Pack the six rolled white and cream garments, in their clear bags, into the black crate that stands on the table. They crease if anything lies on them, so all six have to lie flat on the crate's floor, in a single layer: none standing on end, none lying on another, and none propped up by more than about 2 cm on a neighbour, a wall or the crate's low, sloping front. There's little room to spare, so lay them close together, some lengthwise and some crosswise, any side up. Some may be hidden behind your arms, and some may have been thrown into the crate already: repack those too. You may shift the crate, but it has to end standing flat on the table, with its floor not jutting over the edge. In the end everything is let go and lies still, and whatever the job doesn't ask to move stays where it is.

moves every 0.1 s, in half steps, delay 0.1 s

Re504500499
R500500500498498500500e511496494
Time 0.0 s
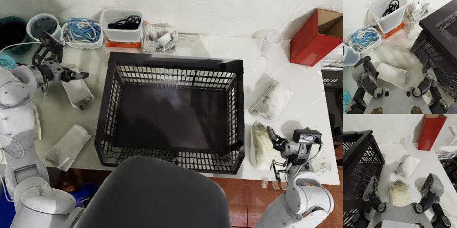C573 R601685294501527596600503498121e560710182 L413679351550558564579500438121e382687246

R498502498498496498500e524492487
R498506498496492499500e535488480
R496508499492490500500e546482476
R497510497489490498500e557476471
R495512495487488497500e564468466
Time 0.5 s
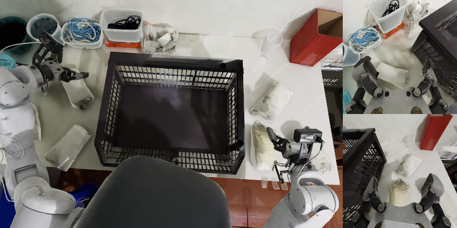C573 R600685294496530595600503504121e568707178 L413679351550558564579500438121e382687246

R495516495485486499500e572458464
R496518493484486499500e578448463
R496522491479486498500e580438464
R495524487477486499500e581428468
R495524485473486500500e582416472
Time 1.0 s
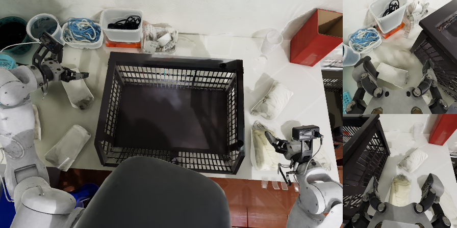C573 R598688293486541590599504514121e584697170 L413679351550558564579500438121e382687246

R497528484471488500500e581404479
R498528482469490500500e577394486
R500530480465492499500e571386495
R502530479465494499500e563380507
R504528479465496497500e552376515
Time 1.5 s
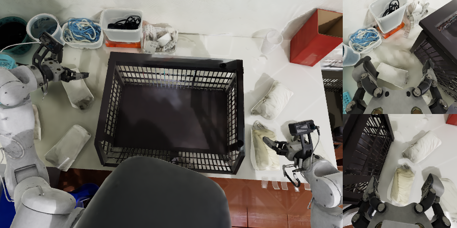C573 R596693288475563573597511523121e605670167 L413679351550558564579500438121e382687246

R506528478463498498500e545372527
R506524480462500496500e533370540
R509522484462504494500e523374548
R505520487464504493500e510380557
R507516486468506493500e499384562
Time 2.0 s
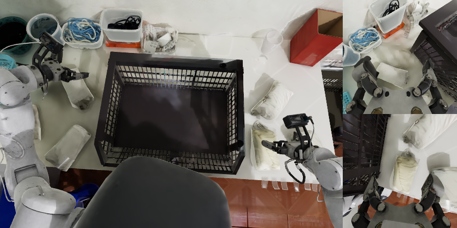C573 R596699284476583550597517518121e614639175 L413679351550558564579500438121e382687246

R510510492469508490500e489390566
R509508494471510488500e481400572
R505510497473510487500e473412573
R502510498475508487500e468424572
R502508502477508487500e464434569
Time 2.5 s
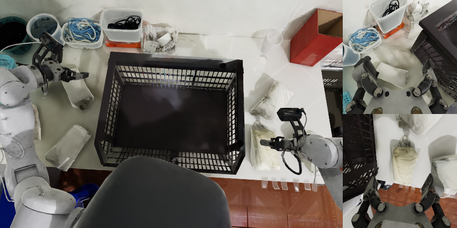C573 R597701282486595528599513507121e610614191 L413679351550558564579500438121e382687246

R500506502481508488500e463444565
R501506504485508489500e461452557
R499506504487506488500e464462551
R499504504488506490500e467472546
R499504504490504492500e473478536
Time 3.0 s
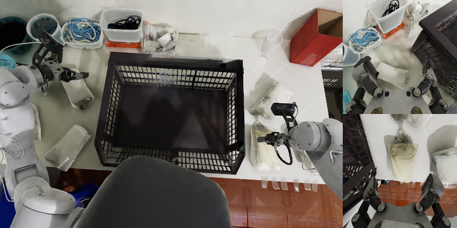C573 R596702283496599515600504499121e601601206 L413679351550558564579500438121e382687246

R500502502494502493500e479484525
Re488492513
Re495498505
hold
hold
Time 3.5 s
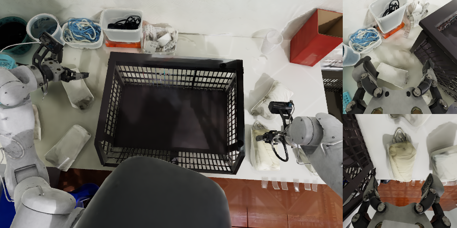C573 R596702284500599511600500498121e598598211 L413679351550558564579500438121e382687246

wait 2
R502528498
R501554496500502500500
R500572490
R500572492
R501566494
R502562498
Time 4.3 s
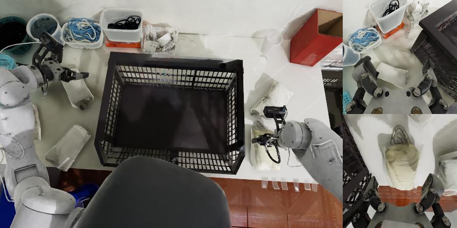C573 R596715283500599512600500497121e599603215 L413679351550558564579500438121e382687246

R502556500
R500552498
R500530500498500500460
R500512500498500500460
R500502502500500500460
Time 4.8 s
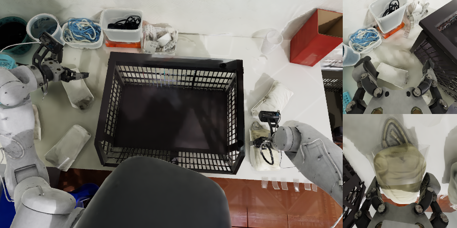C573 R596726283500599511600500496109e600609220 L413679351550558564579500438121e382687246

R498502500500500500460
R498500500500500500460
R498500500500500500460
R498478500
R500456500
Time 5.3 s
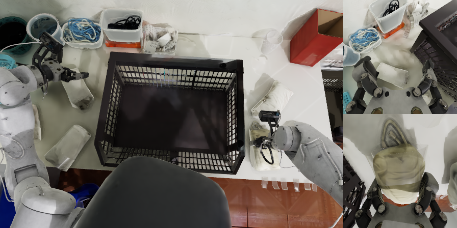C573 R596726283500599511600500496103e600609220 L413679351550558564579500438121e382687246

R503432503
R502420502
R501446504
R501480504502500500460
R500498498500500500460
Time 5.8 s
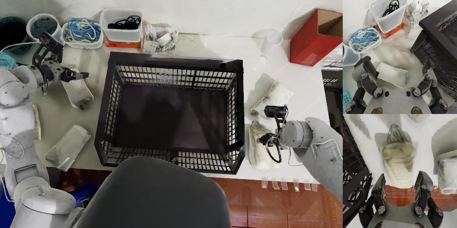C573 R596713283500599511600500496074e599602215 L413679351550558564579500438121e382687246

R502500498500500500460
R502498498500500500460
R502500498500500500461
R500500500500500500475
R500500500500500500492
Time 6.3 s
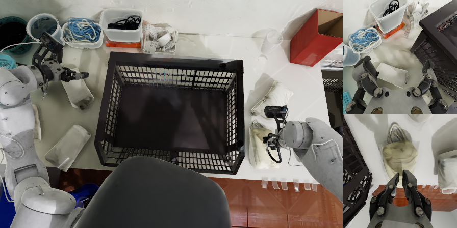C573 R596713283500599511600500496004e599602214 L413679351550558564579500438121e382687246

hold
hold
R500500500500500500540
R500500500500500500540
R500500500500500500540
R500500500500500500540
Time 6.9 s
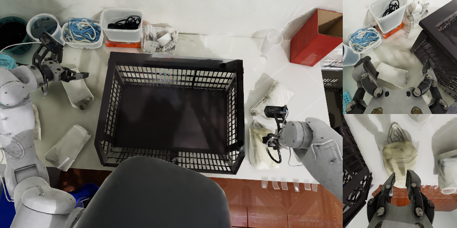C573 R596713283500599511600500496035e599602214 L413679351550558564579500438121e382687246

R500500500500500500540
R500500500500500500540
R500500500500500500540
R500500500500500500536
R500500500500500500522
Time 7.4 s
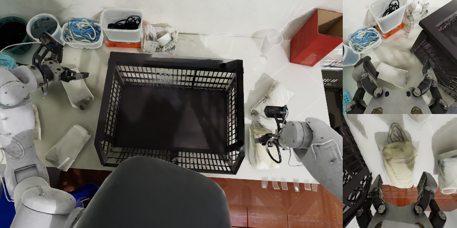C573 R596713283500599511600500496098e599602214 L413679351550558564579500438121e382687246

R500500500500500500509
hold
hold
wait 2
R492522500
R483546497500498500500
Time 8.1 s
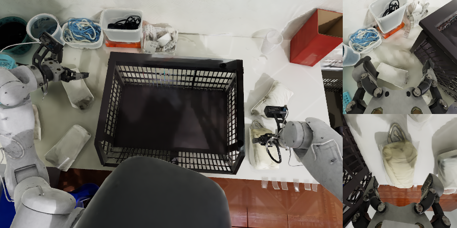C573 R596713283500599511600500496120e599602215 L413679351550558564579500438121e382687246

R485554495
R493548497
R498528500
R500524502
R501524504
